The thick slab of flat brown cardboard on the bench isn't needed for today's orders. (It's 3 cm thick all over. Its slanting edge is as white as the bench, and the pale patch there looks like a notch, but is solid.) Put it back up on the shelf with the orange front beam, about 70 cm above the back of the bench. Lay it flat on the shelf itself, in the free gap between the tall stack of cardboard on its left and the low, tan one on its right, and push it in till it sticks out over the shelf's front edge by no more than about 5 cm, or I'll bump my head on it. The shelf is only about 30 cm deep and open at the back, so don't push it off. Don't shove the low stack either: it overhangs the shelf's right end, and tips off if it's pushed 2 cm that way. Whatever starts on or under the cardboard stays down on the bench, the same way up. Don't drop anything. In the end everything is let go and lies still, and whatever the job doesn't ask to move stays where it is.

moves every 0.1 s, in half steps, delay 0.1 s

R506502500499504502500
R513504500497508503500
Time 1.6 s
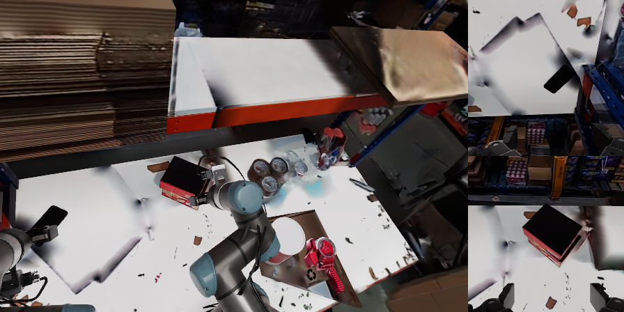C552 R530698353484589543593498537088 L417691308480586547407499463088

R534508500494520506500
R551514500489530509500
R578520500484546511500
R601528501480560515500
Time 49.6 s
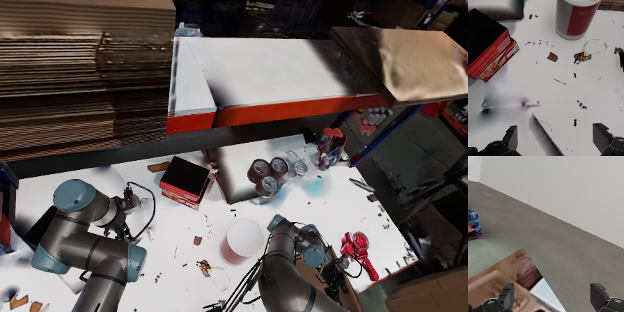C552 R683757283559532426436463433088 L474723330532594513537500407087

R548468347395440506490
R540488351399432511483
R535504356402426516500
R515524370408422523500
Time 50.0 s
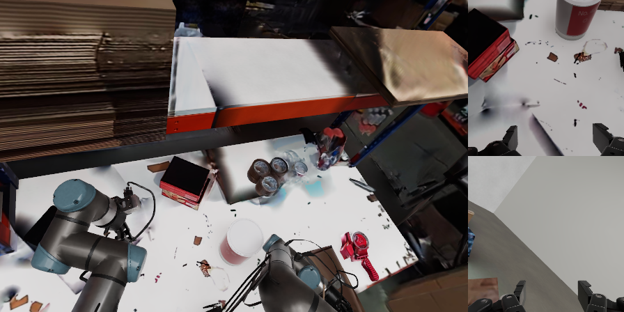C552 R689752263576501435452434443064 L474723330532594513537500407087

R499542386413420526500
R475560410417420528500
R453570430422422527500
R435580455422424525500
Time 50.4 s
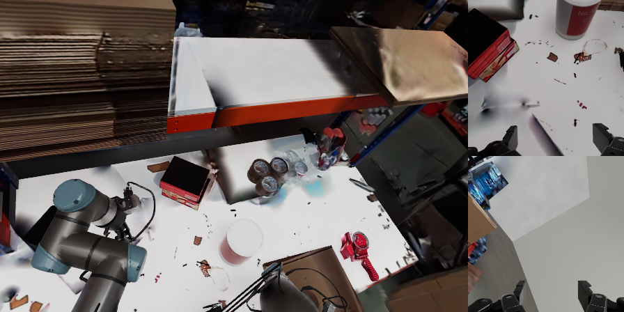C552 R690755248593490466476411460064 L474723330532594513537500407087

R421586472423426523500
R413594490424426519500
R407600501424428515500
R403604513430426509500
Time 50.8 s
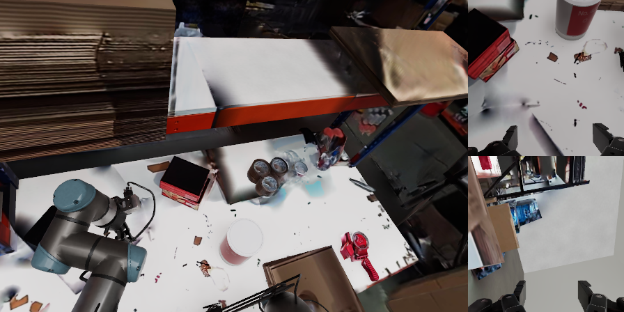C552 R681766244600495504495401491064 L474723330532594513537500407087

R401608520434424504500
R396608529450420498500
R396606535464418494500
R395602544486414498500
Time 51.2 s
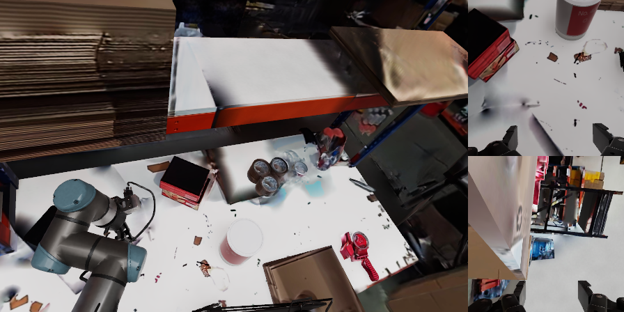C552 R670779247593501536496401515064 L474723330532594513537500407087

R396598548505414504500
R409582546519422513500
R421570542527430519500
R441552533525446519500
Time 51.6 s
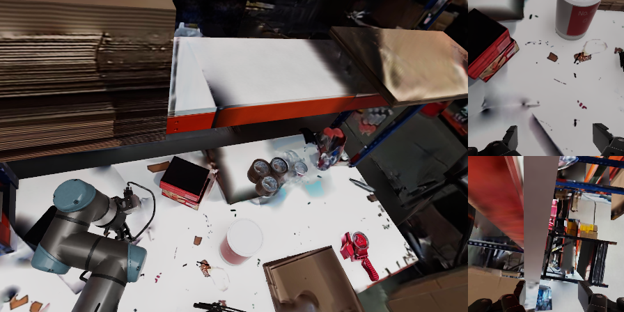C552 R659790253576502565493401510064 L474723330532594513537500407087

R458536524522460518500
R474524515515476513500
R487514508508486509500
R494508504504492506500
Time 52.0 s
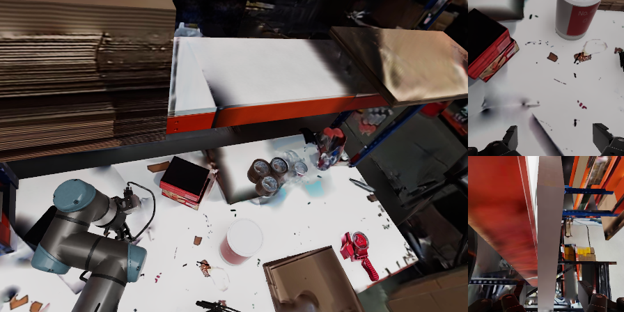C552 R654794255564500577499400501064 L474723330532594513537500407087

R497504501
hold
hold
hold
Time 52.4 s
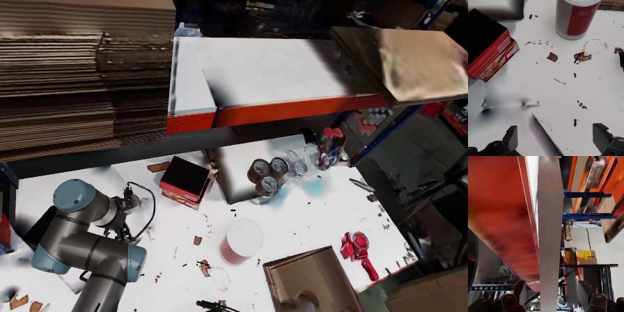C552 R653794256563501578500400501064 L474723330532594513537500407087

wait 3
R503500509
R506502519500496500500
R510502539500492500500
R512502554500488500500
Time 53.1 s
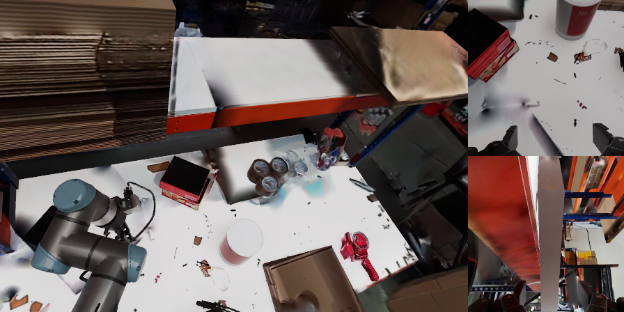C552 R654795256562501578500400500064 L474723330532594513537500407087

R514502559500488500500
R514500561501488498500
R514500555501490498500
R511500550501492498500
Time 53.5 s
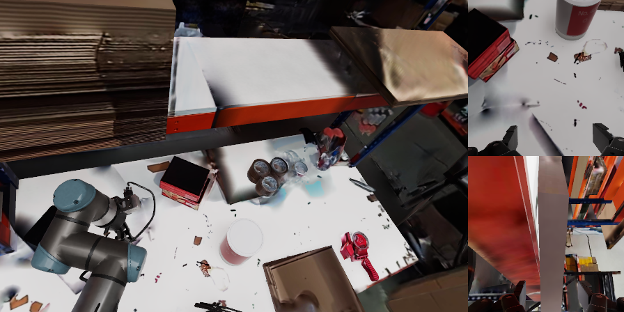C552 R655795263559500581500400500064 L474723330532594513537500407087

R507500536500494500460
R503500524500496500460
R502500513500498500460
R500500506
